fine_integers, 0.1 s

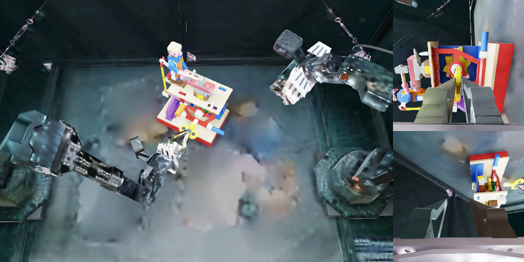R 193 -236 231, 40 48 -78, -78 62 -2, 37. L 120 -8 98, 86 -50 -2, -2 1 -100, 5. Camera -313 -21 961, 45 -1 -89, -1 -100 1
19279,-23593,23114,-10943,22508,3587,3693,11984,-770,9755,-9301,16043,-15757,546

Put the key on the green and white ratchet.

19285,-23603,23131,-10934,22505,3584,3698,12167,-866,9939,-9309,15969,-15708,0
